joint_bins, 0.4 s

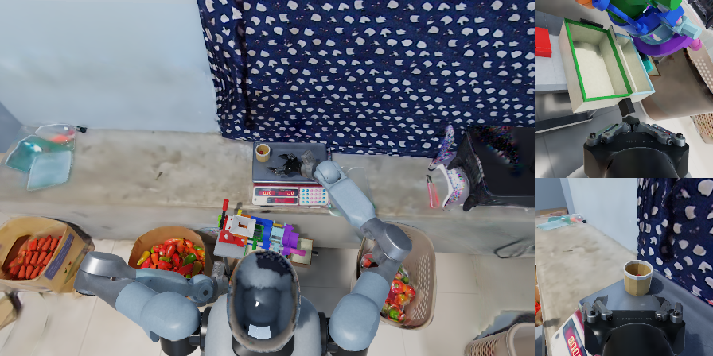R joints 6 58 -39 65 53 -23 -27, 719 -7 151, 48 71 -51, 82 -57 -1, 79. L joints 0 -29 94 -118 -93 -11 -11, 254 40 -57, 31 -68 -67, -41 -72 55, 0. Camera -88 -12 1334, 52 2 -85, 4 -100 0

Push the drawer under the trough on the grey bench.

128 128 128 128 128 128 128 197 126 126 126 131 124 131 130 0
